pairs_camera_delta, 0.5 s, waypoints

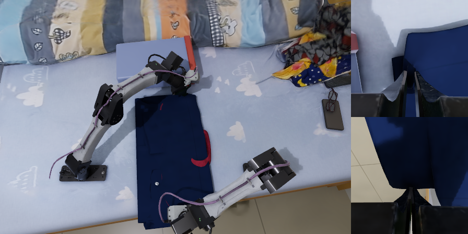R 113 391 879, -1 42 91, -5 -91 42, 0. L 47 -119 1094, 68 32 66, 1 90 -44, 10. Camera 983, -2 -44 -90

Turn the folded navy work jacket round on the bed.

R: position x=-32 y=+12 z=-7 rotation rx=-1.5 ry=-5.1 rz=-0.6 | L: position x=+24 y=+13 z=+0 rotation rx=-0.2 ry=+4.2 rz=+4.4 grip=-10
